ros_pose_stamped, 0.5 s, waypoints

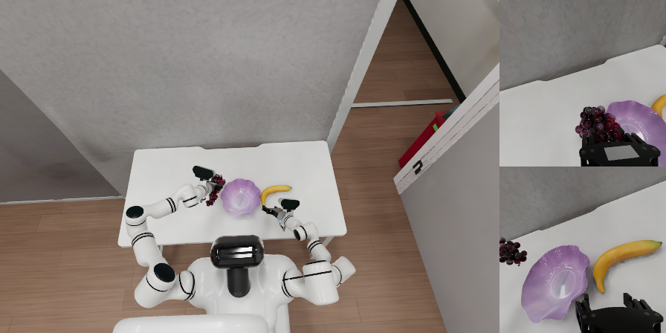R 422 -140 84, 61 36 -70, 8 -91 -40, 63. L 513 131 198, 57 -20 -79, -33 -94 0, 41. Camera -126 -43 1468, 50 0 -87, -2 -100 -1
right_pose: {position: {x: 0.4222, y: -0.1402, z: 0.0841}, orientation: {x: -0.922, y: 0.032, z: -0.325, w: 0.208}}
right_gripper: {position: 0.0626}
left_pose: {position: {x: 0.5126, y: 0.1315, z: 0.1983}, orientation: {x: 0.934, y: -0.158, z: 0.317, w: 0.056}}
left_gripper: {position: 0.0409}

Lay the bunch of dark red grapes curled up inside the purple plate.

right_pose: {position: {x: 0.4223, y: -0.1401, z: 0.0842}, orientation: {x: -0.922, y: 0.032, z: -0.325, w: 0.208}}
left_pose: {position: {x: 0.5107, y: 0.0549, z: 0.2014}, orientation: {x: 0.909, y: -0.273, z: 0.300, w: 0.091}}
left_gripper: {position: 0.0003}
